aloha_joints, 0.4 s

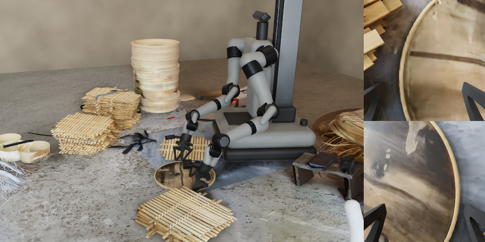R joints 9 -21 -23 -68 3 46 1, 470 172 41, 31 50 -81, 32 -86 -41, 90. L joints 17 34 23 -92 24 50 -32, 422 424 38, 51 -21 -83, 10 -95 30, 90. Torso joints 11. Base. Camera 560 1962 908, -5 -94 -34, -100 6 0
[0.300, 0.592, 0.404, -1.611, 0.427, 0.877, -0.557, 1.00, 0.152, -0.370, -0.405, -1.182, 0.052, 0.811, 0.012, 1.00, 0.011, 0.000, 0.000, 0.000]

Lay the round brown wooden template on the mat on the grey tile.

[0.298, 0.588, 0.404, -1.610, 0.427, 0.877, -0.558, 0.99, 0.149, -0.370, -0.405, -1.189, 0.052, 0.807, 0.010, 0.99, 0.011, 0.000, 0.000, 0.000]
